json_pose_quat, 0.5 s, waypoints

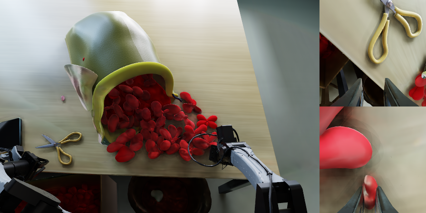R 304 -207 17, 17 -5 -98, -22 -98 1, 16. L 228 515 101, 35 -25 -90, 75 -51 43, 27. Camera 61 53 916, 48 1 -88, 3 -100 1
{"right": {"position": [0.304, -0.207, 0.017], "rotation": [0.013, 0.990, -0.110, 0.089], "gripper": 0.016}, "left": {"position": [0.228, 0.515, 0.101], "rotation": [0.197, 0.863, 0.454, 0.097], "gripper": 0.027}}

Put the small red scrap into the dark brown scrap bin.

{"right": {"position": [0.266, -0.182, 0.067], "rotation": [0.005, 0.995, -0.035, 0.098], "gripper": 0.010}, "left": {"rotation": [0.197, 0.864, 0.453, 0.098]}}
